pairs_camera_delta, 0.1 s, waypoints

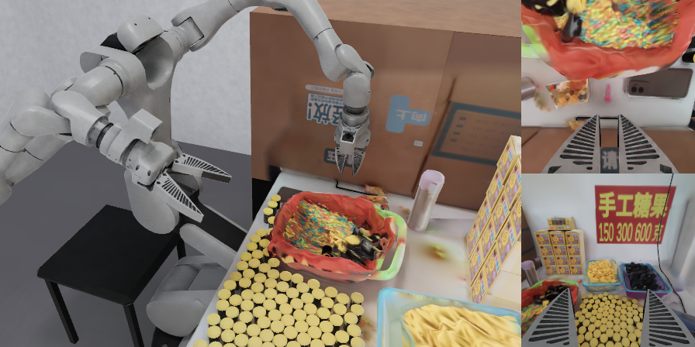R -95 45 853, 87 49 -4, -34 54 -77, 119. L 279 -10 1370, 6 71 70, -94 -20 28, 30. Camera 896, 0 -83 -56

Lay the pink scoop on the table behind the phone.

done
